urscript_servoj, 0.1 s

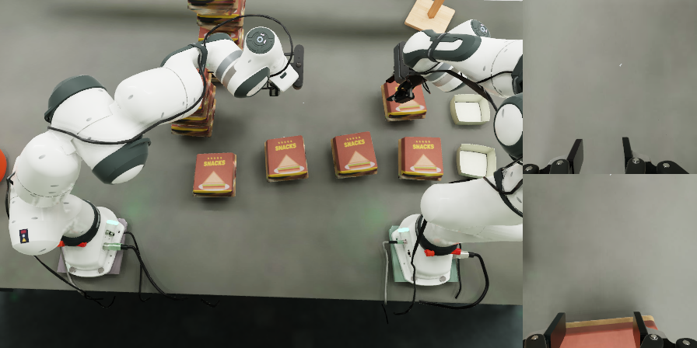R joints -12 0 17 -146 37 147 -115, 466 -429 146, 8 34 -94, 100 -2 8, 64. L joints -78 35 29 -98 -13 146 45, 471 -54 171, 28 -16 -95, -96 0 -28, 40. Camera -222 -20 1242, 33 1 -94, 3 -100 0
servoj([-0.2121, -0.0041, 0.2960, -2.5456, 0.6503, 2.5680, -1.9985]) # right
rq_move(71) # right
servoj([-1.3668, 0.6095, 0.5093, -1.7150, -0.2195, 2.5442, 0.7783]) # left
rq_move(142) # left

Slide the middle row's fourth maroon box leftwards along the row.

servoj([-0.2650, 0.0293, 0.2401, -2.5142, 0.6408, 2.5503, -2.1195]) # right
rq_move(72) # right
servoj([-1.3114, 0.7532, 0.4692, -1.5532, -0.2551, 2.5501, 0.7743]) # left
rq_move(143) # left
